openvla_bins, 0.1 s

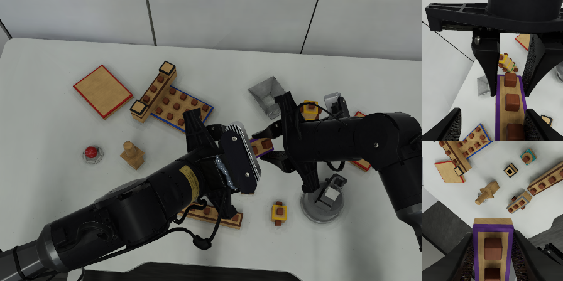R 88 7 680, -58 5 82, 33 93 17, 31. L 39 10 633, 56 -32 76, 33 93 15, 51. Camera 943, 0 -40 -92

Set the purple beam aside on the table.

128 128 128 128 128 128 0 122 120 124 131 125 125 147
